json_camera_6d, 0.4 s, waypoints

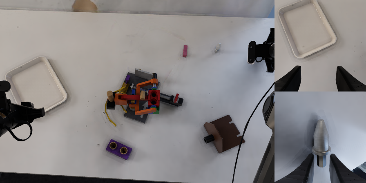R 520 -165 1012, 20 -15 97, 0 -99 -15, 20. L -317 47 682, -6 -15 99, 99 -10 4, 47. Camera 873, -2 -43 -90
{"right": {"position": [0.520, -0.165, 1.012], "rotation": [-0.980, -0.034, 0.195, 0.004, -0.989, -0.149], "gripper": 0.020}, "left": {"position": [-0.317, 0.047, 0.682], "rotation": [-0.095, -0.983, -0.159, 0.994, -0.103, 0.041], "gripper": 0.047}}

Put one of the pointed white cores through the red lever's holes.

{"right": {"position": [0.520, -0.165, 1.012], "rotation": [-0.980, -0.034, 0.195, 0.004, -0.989, -0.149], "gripper": 0.000}, "left": {"position": [-0.320, 0.044, 0.677], "rotation": [-0.075, -0.979, -0.189, 0.995, -0.087, 0.054], "gripper": 0.046}}
